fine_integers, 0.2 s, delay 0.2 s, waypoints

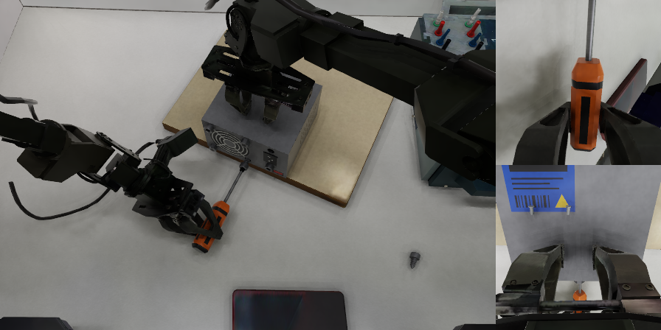R 388 6 124, 1 2 -100, -42 -91 -2, 28. L 224 84 42, -27 -66 -70, -30 -63 71, 24. Camera 22 -6 677, 44 4 -89, 2 -100 -4
38783,588,12435,-30478,6795,-152,2843,22407,8408,4180,22989,-4962,-1757,2371

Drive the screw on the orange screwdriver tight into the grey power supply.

37925,751,11126,-30741,6792,167,3014,22409,8412,3948,22909,-4846,-1977,0
